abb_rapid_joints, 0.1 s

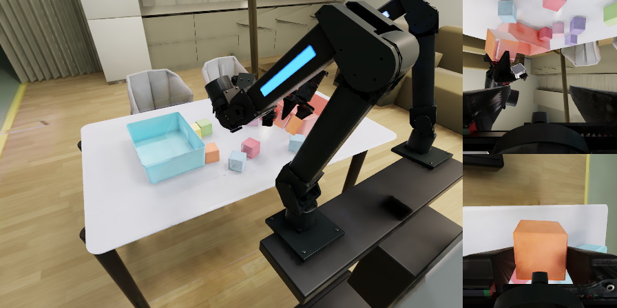R joints 25 108 69 -35 -33 31, 313 -15 231, -7 61 -79, 11 79 60, 54. L joints 12 70 27 8 56 32, 306 167 326, 57 -73 -38, 78 63 -4, 84. Camera -208 565 675, 66 -43 -62, -54 -84 0
T_ROB_R: MoveAbsJ [24.6,108.5,69.0,-34.8,-32.5,31.0], vmax, fine, tool0;
T_ROB_R: g_MoveTo 53.5;
T_ROB_L: MoveAbsJ [12.4,70.1,26.8,7.5,56.4,32.2], vmax, fine, tool0;
T_ROB_L: g_MoveTo 83.8;

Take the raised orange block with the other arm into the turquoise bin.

T_ROB_R: MoveAbsJ [24.3,115.0,81.6,-43.1,-46.9,16.6], vmax, fine, tool0;
T_ROB_R: g_MoveTo 13.0;
T_ROB_L: MoveAbsJ [12.0,82.8,33.6,1.3,67.3,49.1], vmax, fine, tool0;
